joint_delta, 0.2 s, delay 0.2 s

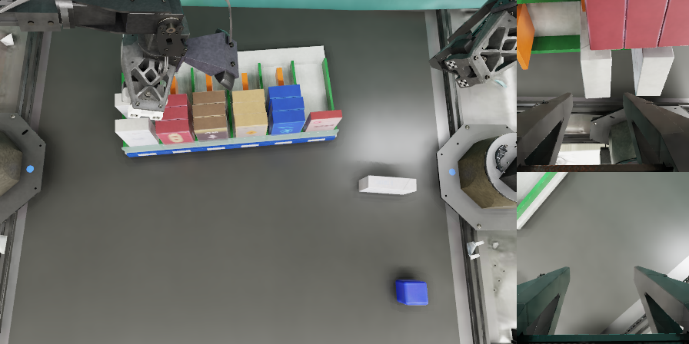R joints -43 -42 46 1 60 -1, 154 -295 215, 29 33 -90, 75 -67 0, 43. L joints 18 11 10 4 93 13, 109 174 145, -6 41 -91, -100 -9 2, 32. Camera -137 -3 677, 21 -3 -98, 1 -100 4

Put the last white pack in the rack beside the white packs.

R500500500500500500499 L414514417474316481511
